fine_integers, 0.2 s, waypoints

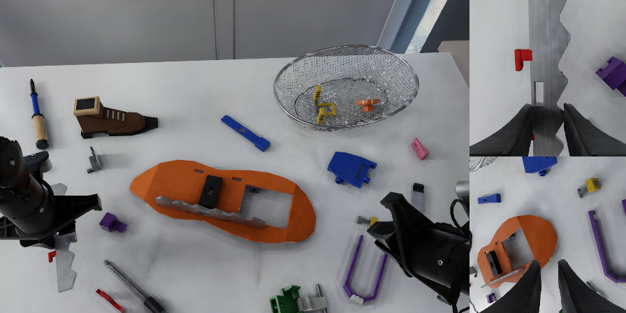R 286 -219 134, 59 31 -75, -54 -53 -65, 15. L 331 263 58, 0 -1 -100, 29 -96 1, 28. Camera 83 -6 643, 56 -2 -83, -3 -100 0
28609,-21935,13422,-22687,10508,-5739,1548,33087,26332,5836,30969,4557,22,2791

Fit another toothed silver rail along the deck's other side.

33082,-26829,13182,-23982,10601,-9029,1622,35790,20521,10070,29217,5450,1431,0
